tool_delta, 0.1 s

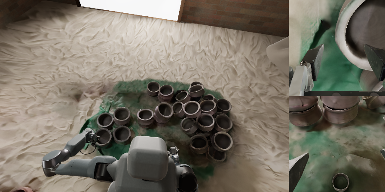R 248 1377 380, -6 58 81, 100 0 8, 101. L -438 1471 432, 2 100 6, 28 -6 96, 58. Camera 1626, 1 83 56, 100 -1 0

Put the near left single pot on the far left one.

L505501509500500500501
